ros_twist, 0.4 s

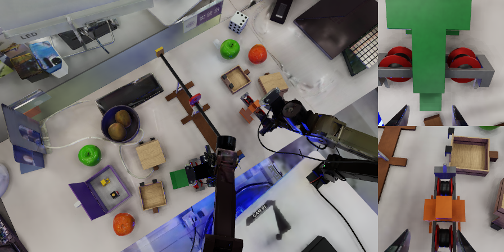R 317 -221 142, 66 7 -75, 4 -100 -5, 39. L 283 56 49, 10 24 -97, 91 -42 -1, 41. Camera 277 158 1062, 17 -16 -97, -63 -77 1

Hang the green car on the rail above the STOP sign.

right_twist: {linear: {x: 0.000, y: 0.000, z: 0.000}, angular: {x: 0.00, y: 0.00, z: 0.00}}
right_gripper: {position: 0.038}
left_twist: {linear: {x: 0.003, y: 0.007, z: -0.031}, angular: {x: 0.00, y: 0.00, z: 0.00}}
left_gripper: {position: 0.042}
